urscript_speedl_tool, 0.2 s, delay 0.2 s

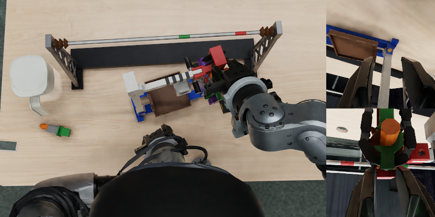R 99 594 185, -24 69 69, -95 0 -32, 20. L -16 742 87, -17 87 47, -85 11 -51, 32. Camera 821, 0 98 18, 100 0 0

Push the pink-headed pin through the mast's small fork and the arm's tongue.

speedl(in_tool([0.000, 0.000, 0.000, 0.00, 0.00, 0.00]), a=5) # right
rq_move(255) # right
speedl(in_tool([0.094, 0.016, -0.006, -0.27, 0.52, -0.40]), a=5) # left
rq_move(153) # left
